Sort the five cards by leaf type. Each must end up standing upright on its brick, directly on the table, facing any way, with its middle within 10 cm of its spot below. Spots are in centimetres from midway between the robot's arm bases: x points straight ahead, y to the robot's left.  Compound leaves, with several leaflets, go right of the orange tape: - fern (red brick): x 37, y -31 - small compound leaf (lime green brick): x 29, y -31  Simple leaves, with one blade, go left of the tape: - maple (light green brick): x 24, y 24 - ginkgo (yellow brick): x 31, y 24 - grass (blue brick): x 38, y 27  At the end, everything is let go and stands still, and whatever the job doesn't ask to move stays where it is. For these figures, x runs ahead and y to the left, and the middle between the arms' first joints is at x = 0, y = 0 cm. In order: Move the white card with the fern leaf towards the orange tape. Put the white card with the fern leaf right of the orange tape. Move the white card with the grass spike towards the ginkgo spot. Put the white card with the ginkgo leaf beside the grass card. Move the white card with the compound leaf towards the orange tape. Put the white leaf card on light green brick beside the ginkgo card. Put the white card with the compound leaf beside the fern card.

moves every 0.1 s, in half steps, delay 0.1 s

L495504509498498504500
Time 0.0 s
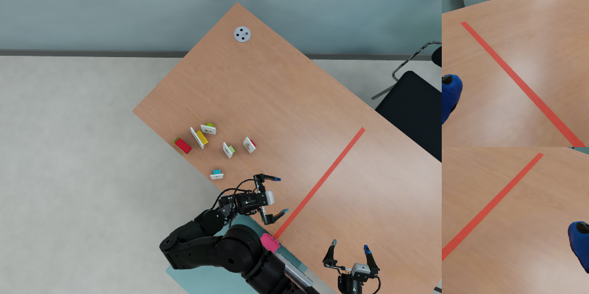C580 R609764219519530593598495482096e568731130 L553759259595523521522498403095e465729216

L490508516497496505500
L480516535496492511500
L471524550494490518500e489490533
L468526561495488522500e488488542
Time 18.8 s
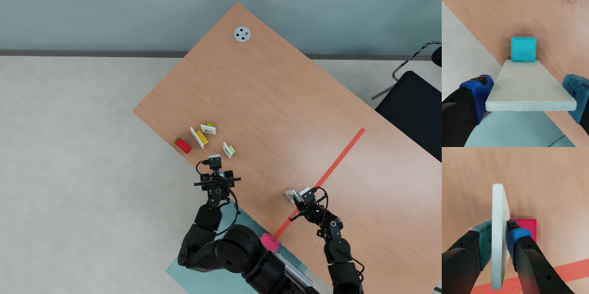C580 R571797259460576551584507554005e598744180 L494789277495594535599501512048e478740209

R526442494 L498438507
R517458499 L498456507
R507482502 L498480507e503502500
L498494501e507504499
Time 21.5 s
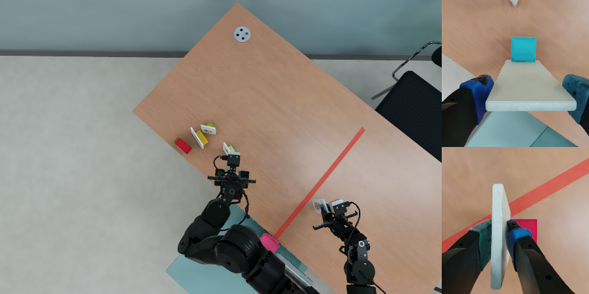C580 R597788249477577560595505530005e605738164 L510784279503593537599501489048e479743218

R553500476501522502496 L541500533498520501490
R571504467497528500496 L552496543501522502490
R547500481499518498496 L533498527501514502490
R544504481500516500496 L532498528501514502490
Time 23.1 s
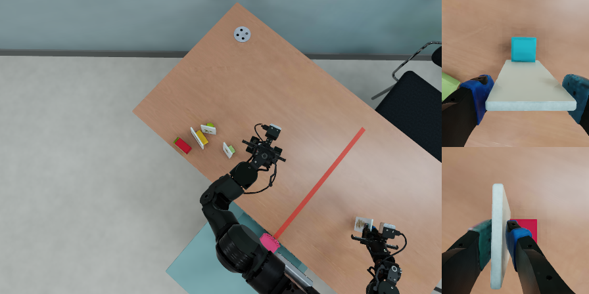C580 R640793230513577563597505474005e607733155 L541785306515593534590501457048e495743251

R545516486500518500496 L524514529
R548514483500518500496 L529512528
R538512486500514500496 L521510525
R522506495500508500496 L512506514
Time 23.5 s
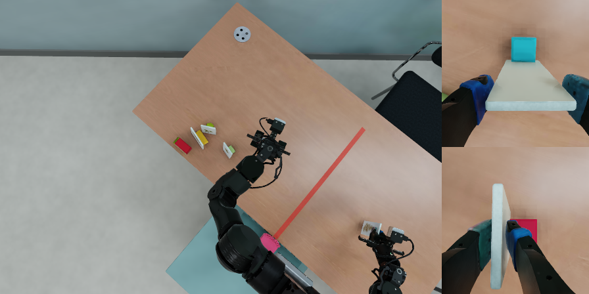C580 R648795226519577561593505464005e607734156 L545787311515593534590501457048e501743255

R514508498501506502496 L508508509
R516510497503506500496 L508510509e507492512
R516512494502508499496 L509510508e507492512
R515508496500506500496 L505508509
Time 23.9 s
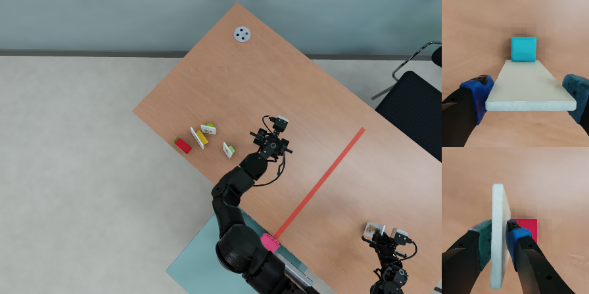C580 R651797225521577561592506460005e607734158 L548789313516593533590501456048e503742256

R513508500500504500496 L502506512
R513506500 L504506507
R507510499500502500496 L504508502
R504512499 L501512502
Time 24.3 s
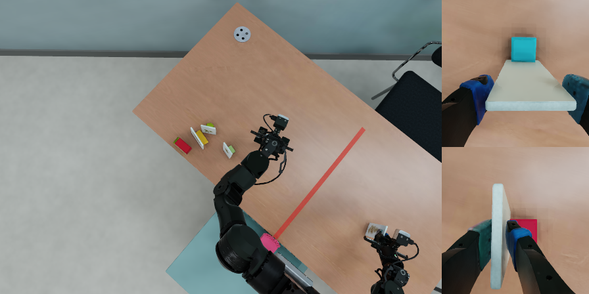C580 R653798225523576560590506458005e607735159 L548790314515593534590501457048e505741257

R501510502500502500532 L501508502498500501531
R501506502499502498532 L500506500498500501531
R498502501499500498523 L500504497498502501526
R498502501500500500505 L499502498500502500507
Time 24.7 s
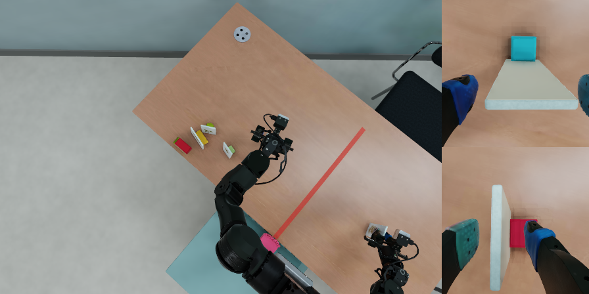C580 R654799225524576560590506457035e607735160 L548791315515593533590501457078e505741257

hold
hold
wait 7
R500486500 L495500488500496500500
R499474498 L488502476501494502500
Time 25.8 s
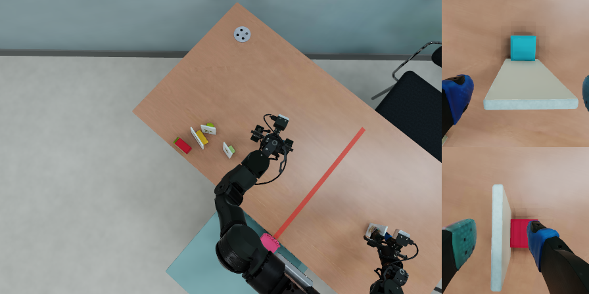C580 R653799225523576560590506457036e607734159 L549791314515593534590501456078e504742256

R497450490 L473506458501488502492
R498434478 L456504448501482502492
R498452486 L468502464501488502500
R495458488 L458500475503486503481
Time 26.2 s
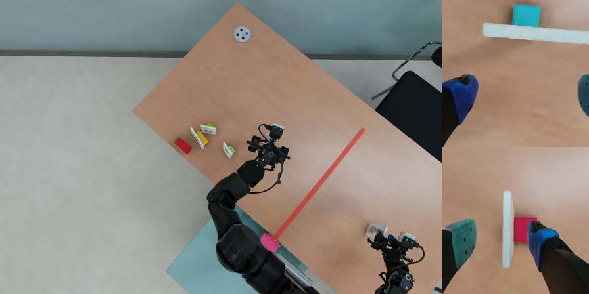C580 R654788223525576561590505457036e608730153 L543793304512593534593501464071e497744251

R489454481 L441496476504478502482
R496454480 L440498478503480503490
R497466484 L440496493503478503480e478508464
R491480486 L431490508504474502481e482508466
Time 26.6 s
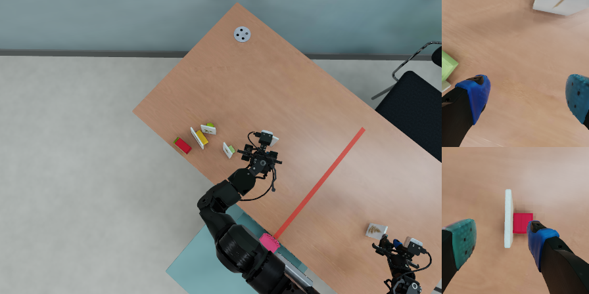C580 R652781220524576561590506457036e608726148 L532792301505592538597504477045e491745245

R491484486 L430492507503474500490
R498490491 L428494508501474502490
R500496497 L425492516504472502491
L421488521504472502495e493504480
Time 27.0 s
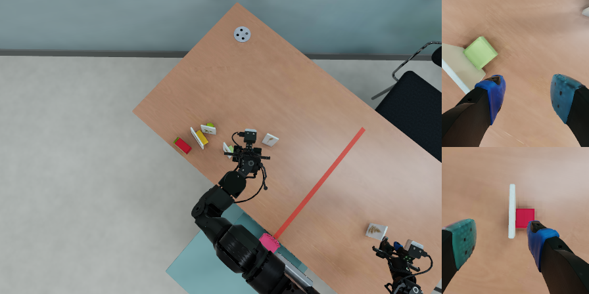C580 R651779219524576561590506457036e608724145 L518791303498592540600504494028e487745240

L422490519504470502500e502508477
L425494513503466500500
L437498509501472502500
L435500510501470502500
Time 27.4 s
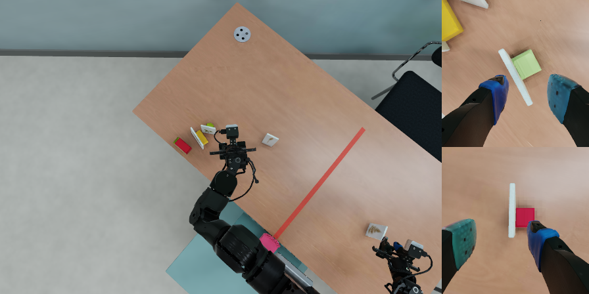C580 R651779219523576560590506457036e608724145 L505789306490591541599505514027e486746237

L427500512503464503500e516510492
L444498508503474503500e524514491
L459502503500476497500
L455502506502474499500
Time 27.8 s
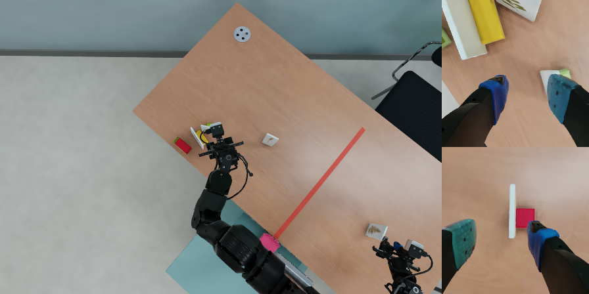C580 R651779219524576561590506457036e608724145 L493788308481590540595506531027e488747236

L450500508503472500500
L470500504501484502500e527512501
L474498503501486502500e533514501
L483504501499486496500
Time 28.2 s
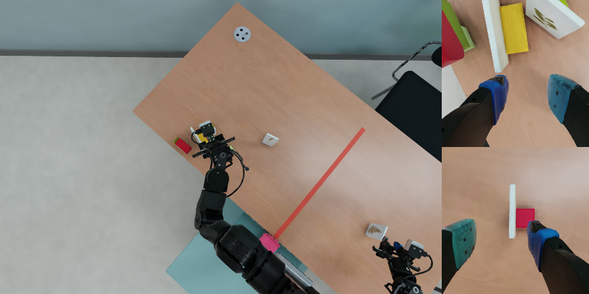C580 R651779219523576560590506457036e608724145 L486788309475589539590506544027e490748236

L476502502500486500500
L478502502500488500500
L480500504500488500500e525508505
L484498503501492502500e529508504
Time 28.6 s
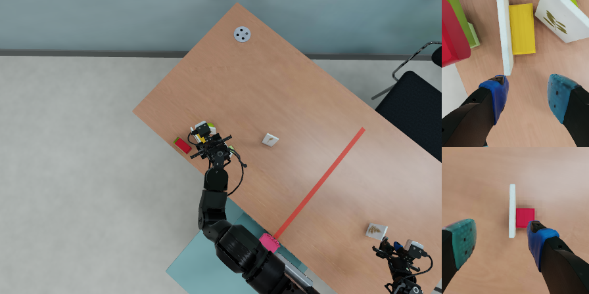C580 R651779219524576560590506457036e608724145 L481788309471588537586507550027e493749237

L494502500500492497500
L490504498500492497500
L483502501502490499500
L487502500500492500500e518504506
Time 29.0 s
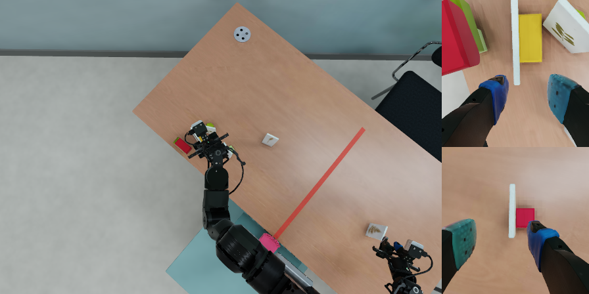C580 R651779219524576560590506457036e608724145 L480788309470588537584506553027e496750238

L496502501e518504506
L504504499
L502504496
L502504496
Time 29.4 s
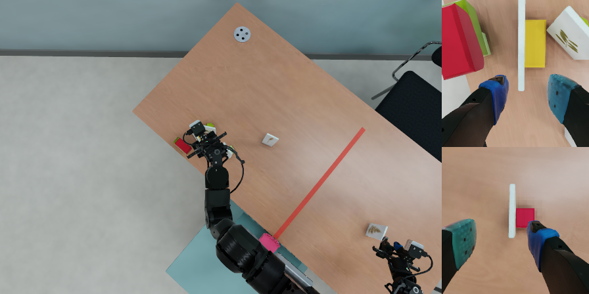C580 R651779219524576560590506457036e608724145 L479788310470588536583506555027e498750238

L500504497
L500504497
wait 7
L497508500
L493514501
L491530502
L492544506
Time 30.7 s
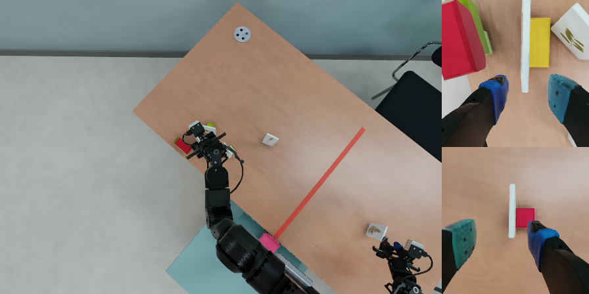C580 R651779219524576560590506457036e608724145 L478791310469588536583506556027e499750238

L494554505e522502510
L495554507e522500513
L498540504
L497528503
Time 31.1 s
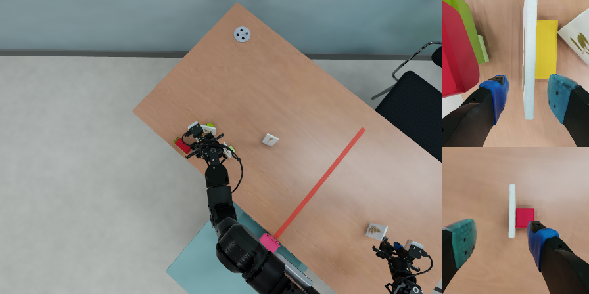C580 R651779219524576560590506457036e608724145 L476801311469588536583507556027e501750240

L498512504500500497473
L500502503500500497473
L498496504502500499487
L497496505503500500495
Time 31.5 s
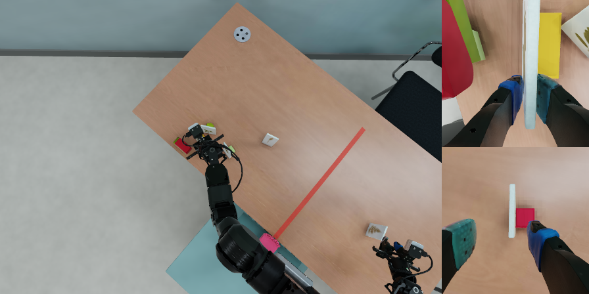C580 R651779219524576560590506457036e608724145 L477803311470589535583506555005e501750240

L498496504503500500495
L498496504500500500495
L493482501
L489468499
L477448498
L469434494
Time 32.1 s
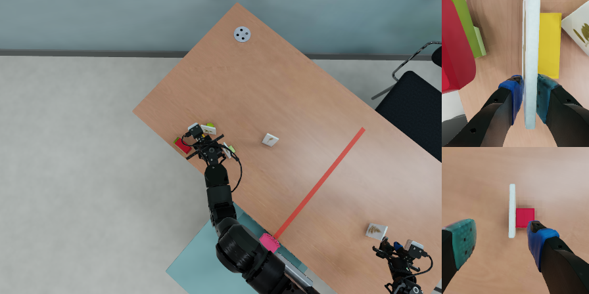C580 R651779219524576560590506457036e608724145 L476799309472590533583505555005e500750240

L474452501507500505495
L485478504505500503495
L494494502
L497494503
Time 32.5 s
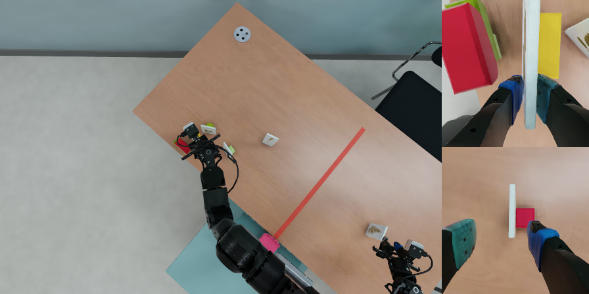C580 R651779219524576560590506457036e608724145 L474794309471589535583505556005e498750238

L497494503
L497494503
L497496503
L497496503
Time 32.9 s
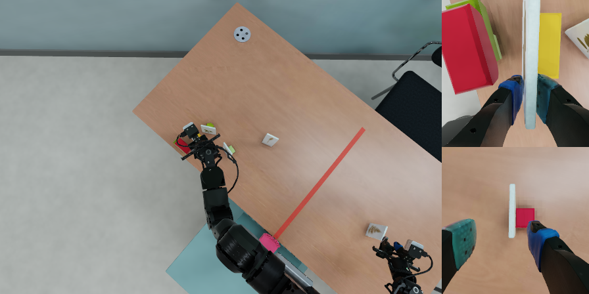C580 R651779219524576560590506457036e608724145 L473793309471589535583505556005e498750237

L497496503
L498496504
L497496503
L497496503
L498496504
L497496503
L497496503
L498496504
L498496504
L497496503
L497498503
L498496504
L497496503
L497496503
L498496504
L498496504
L497496503
L505494493501506502495
L514494483501510502495
L530494462501516502495
L543492446500522500495
L533492459500518500495
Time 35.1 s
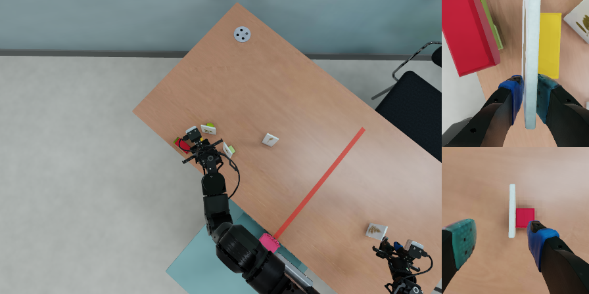C580 R651779219524576560590506457036e608724145 L478792302474589538588505548005e498751230

L533490462501520502495
L541488453503524500495
L549492440502526499495
L530494462500516500496
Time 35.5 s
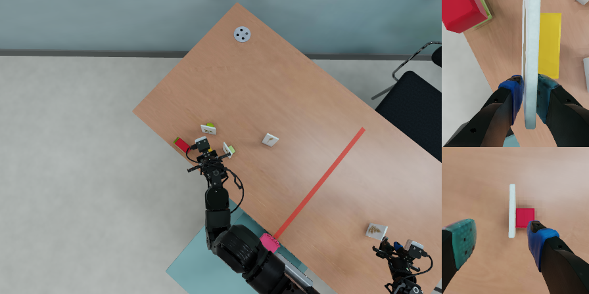C580 R651779219524576560590506457036e608724145 L485790293479588542594505535005e497752219

L532492463500518500495e471486456
L542488454503524500495e462478446
L544490440500526503495
L532494460500516500495
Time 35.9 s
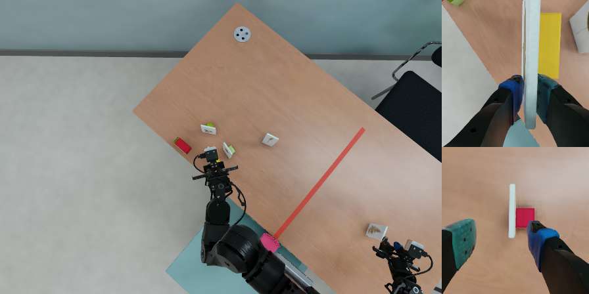C580 R651779219524576560590506457036e608724145 L492788284485588545597506521005e493749209

L537494464502518499496e469476466
L548492457503524500495e459468464
L550494448498526501495
L560500466500528500495
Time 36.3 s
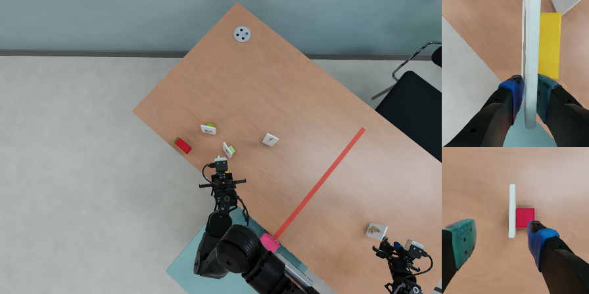C580 R651779219524576560590506457036e608724145 L500787276491588546600506508005e489744202

L570506478500530500495e476488502
L562508487502526499496e470492514
L553510508503520500495
L560518522500516500495
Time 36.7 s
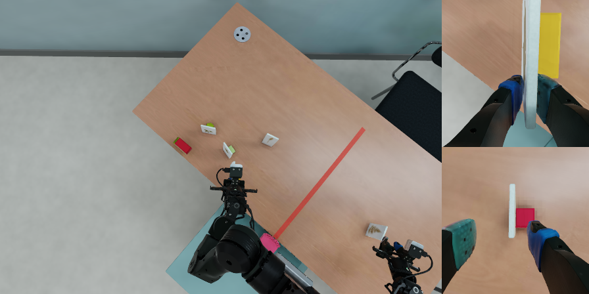C580 R651779219524576560590506457036e608724145 L512789273499588548599506491005e487744203

L567520533500516500495
L563518538500512500495
L558520545500508500495
L558520548502508499495
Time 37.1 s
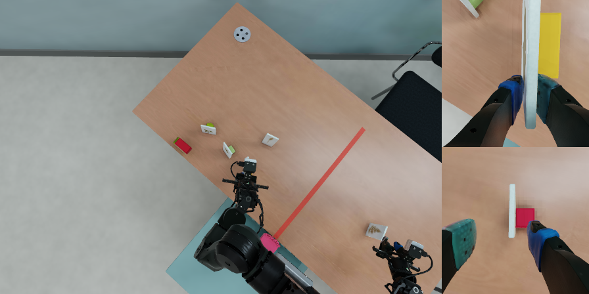C580 R651779219524576560590506457036e608724145 L524793281503588547598505483005e491749212

L537512532
L533512530
L534518534
L537516534
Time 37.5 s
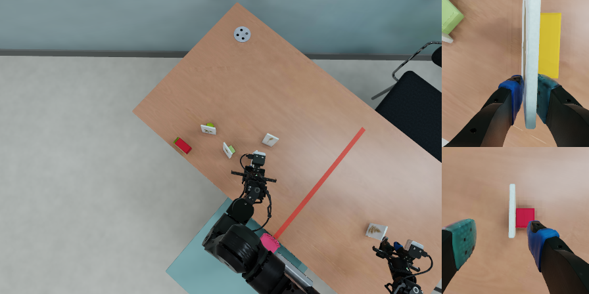C580 R651779219524576560590506457036e608724145 L532796287505588547598505480005e497752219

L529514528
L517508517
L515508511
L515510511
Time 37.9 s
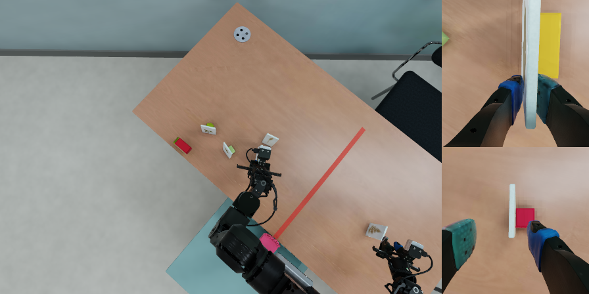C580 R651779219524576560590506457036e608724145 L535799291504588547598506480005e502753224

L517510511
L515510511
L512510508
L512508505
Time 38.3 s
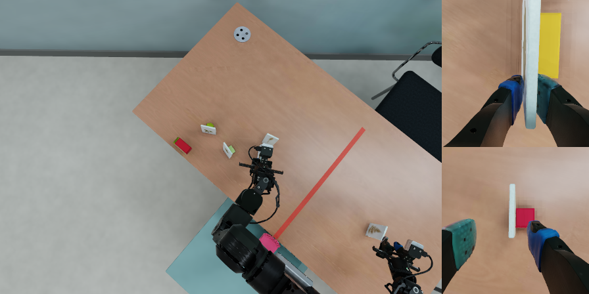C580 R651779219524576560590506457036e608724145 L537800293504588547598506481005e504753226

L511508504
L508510504
L506508500500500500531
L506504498500500500531
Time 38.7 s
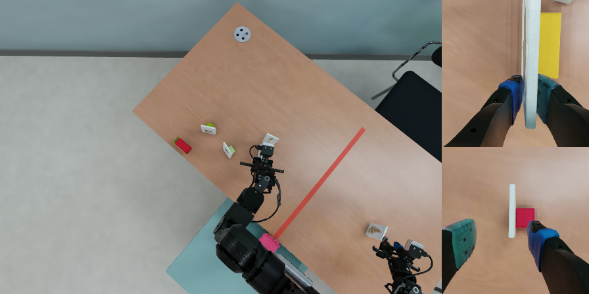C580 R651779219524576560590506457036e608724145 L538802294504588547598506481013e505753226

L506502498500500500522
L504502499500500500505
hold
hold
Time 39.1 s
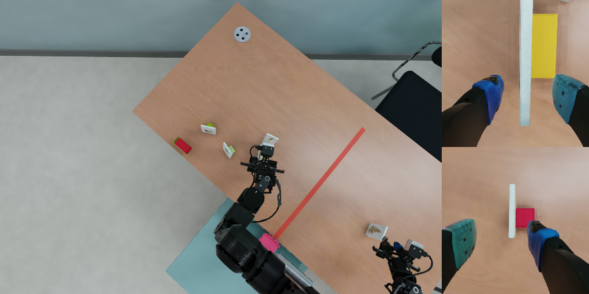C580 R651779219524576560590506457036e608724145 L538802294504588547598506481035e505753227

hold
hold
hold
hold
hold
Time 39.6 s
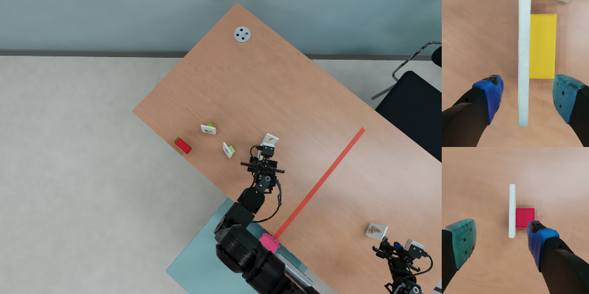C580 R651779219524576560590506457036e608724145 L539802294504588547598506481035e505753227

L498488501
L497476505
L489452515503502497537
L480436522505502496537
L460430533506502495540
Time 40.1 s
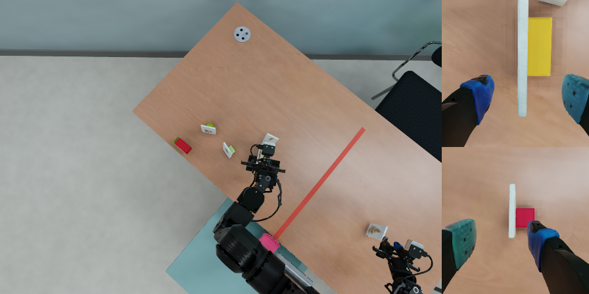C580 R651779219524576560590506457036e608724145 L538795296506588548598504480066e503753228

L448432538506502495524
L435450544506502498511
L432472541505502496500
L436486533
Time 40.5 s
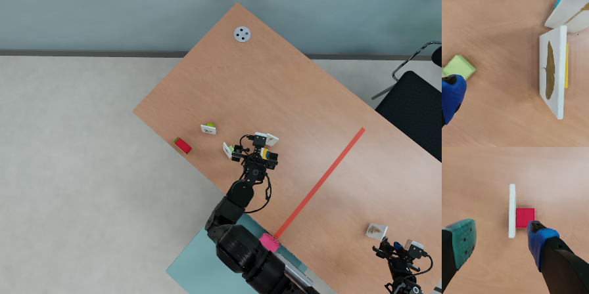C580 R651779219524576560590506457036e608724145 L528785303511586549598500478089e497751232

L435496531
L432502534
L429506533
L430506532
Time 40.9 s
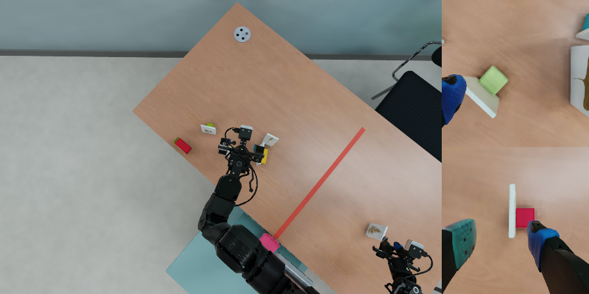C580 R651779219524576560590506457036e608724145 L516785309511586550598500478089e491749234

L430508532
L429506533
L429506533e469480519
L430508532
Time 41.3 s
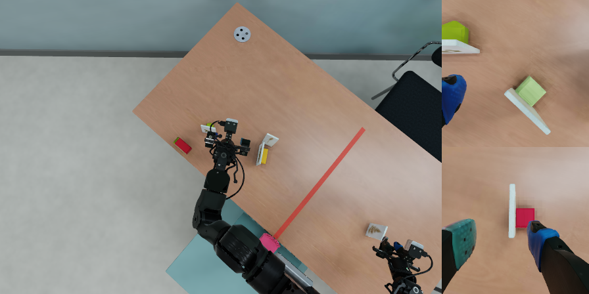C580 R651779219524576560590506457036e608724145 L504787315511586550598500478089e487746237

L432508528
L457504518
L464500517
L469498519
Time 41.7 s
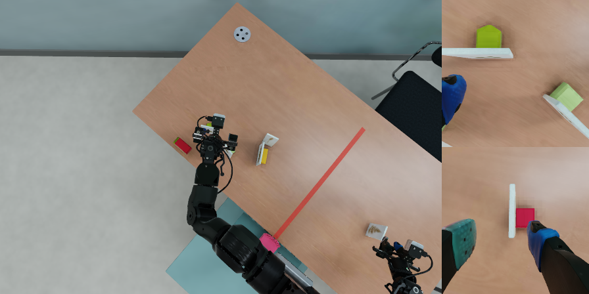C580 R651779219524576560590506457036e608724145 L494790319510586549598501478089e484743240

L466496518
L473496515
L477496514
L483496511
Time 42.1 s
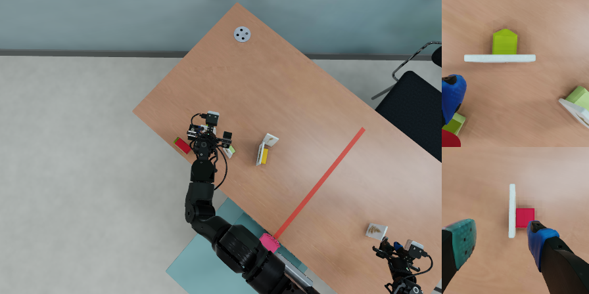C580 R651779219524576560590506457036e608724145 L489790321510587549598501479089e483742243

L486496512
L485496510
L483494511
L483494511
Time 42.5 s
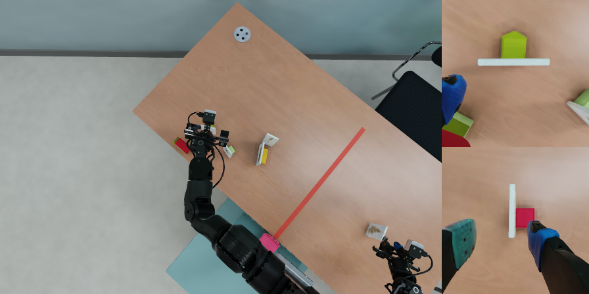C580 R651779219524576560590506457036e608724145 L486791323509587549598501479089e482741244

L489494509
L495492507
L497492505
L498492504
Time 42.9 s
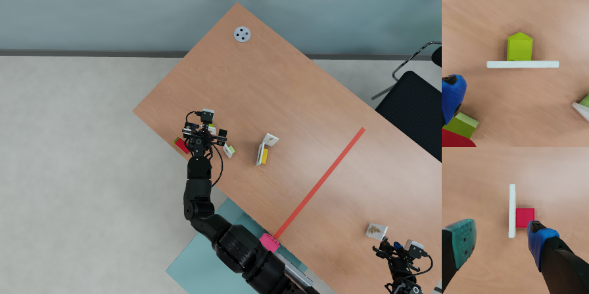C580 R651779219524576560590506457036e608724145 L485791323510586549598501479089e482741245

L498494504
L498494504
L498492504
L498492504
L498494504
L498494504
L498492504
L498492504
L498494504
L498494504
L498492504
L498492504
L498492504
L497494505
L498494504
L497494503
L498494501
L498496501
L500496503
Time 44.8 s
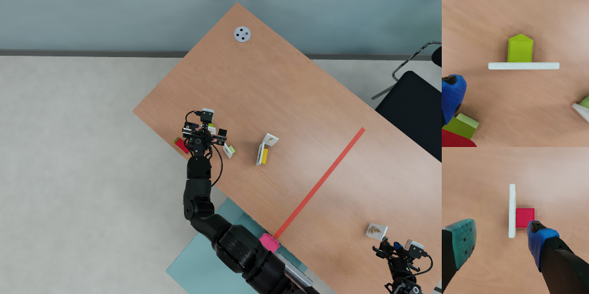C580 R651779219524576560590506457036e608724145 L485790324510586550598501479089e482741245

L498496501
L498496501
hold
L497504500
L496512495
L495532494
L496548495500500500500
L504556505
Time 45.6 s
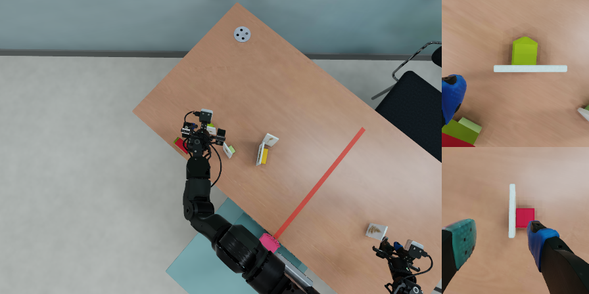C580 R651779219524576560590506457036e608724145 L484794324509585552598502479089e483741246

L508554516
L508538519
L503524516
L498508510501500502460
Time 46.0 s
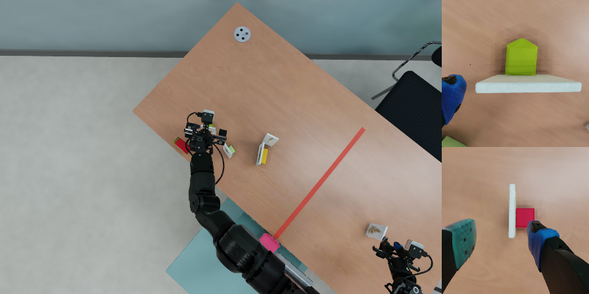C580 R651779219524576560590506457036e608724145 L486803327510585551598501479089e487740250

L498502501501500502460
L497500500500500500460
L500500500500500500460
L500500500500500500460
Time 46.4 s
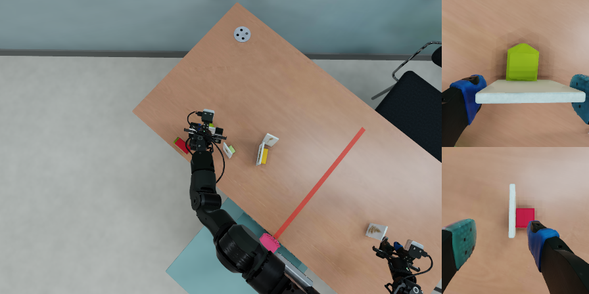C580 R651779219524576560590506457036e608724145 L486803327510585551598501479060e488740251

L500500500500500500460
L502488496
L506474492
L512454490
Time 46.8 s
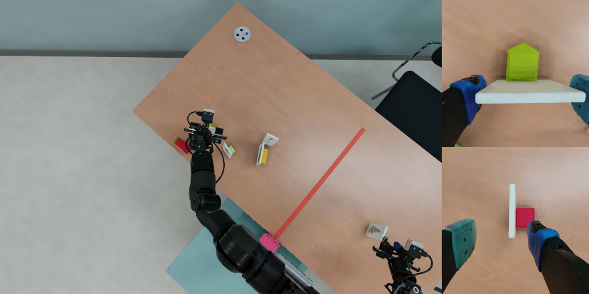C580 R651779219524576560590506457036e608724145 L486800327510585551598501479060e486740250

L520444486
L515462493
L506486498
L502504496
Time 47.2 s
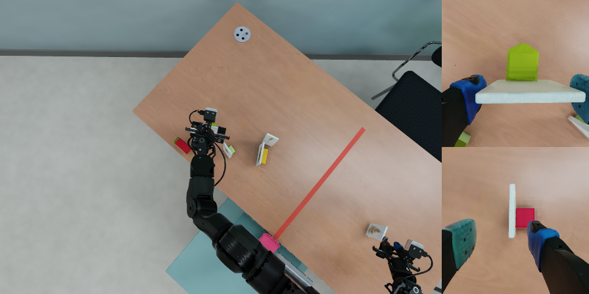C580 R651779219524576560590506457036e608724145 L488793326510585552598501479060e484741246

L500504497
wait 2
L512494495
L522486492
L544468490
